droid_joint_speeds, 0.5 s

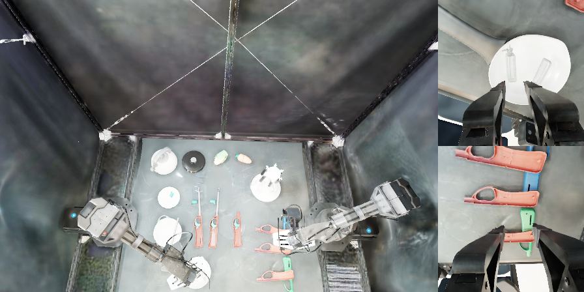R joints 22 -20 41 -1 68 112, -91 -250 132, 0 0 -100, 1 -100 0, 31. L joints -30 16 16 0 57 -152, -206 119 63, -3 -4 -100, 54 -84 1, 22. Camera -206 45 1264, 42 -2 -91, 2 -100 3

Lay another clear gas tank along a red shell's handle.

[0.00, 0.00, 0.00, 0.00, 0.00, 0.00, 0.50, -0.01, 0.16, 0.00, 0.01, -0.09, -0.05, 0.66]
